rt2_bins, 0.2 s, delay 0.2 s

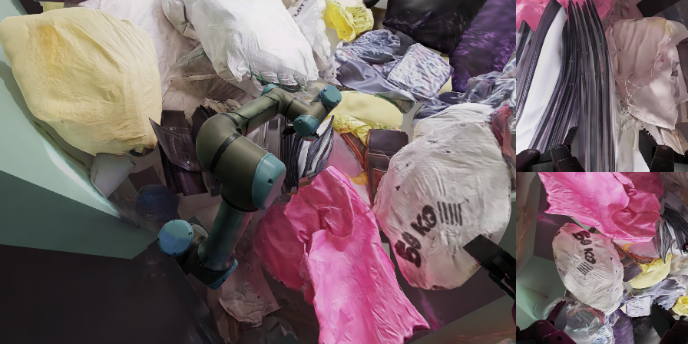R 374 -203 837, 48 0 -88, 1 100 1, 88. L 597 342 146, -27 21 -94, -74 58 34, 66. Camera 123 22 1247, 22 25 -94, 75 -66 0

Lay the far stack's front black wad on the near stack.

0 128 128 128 128 128 128 0 124 131 113 128 128 128 63
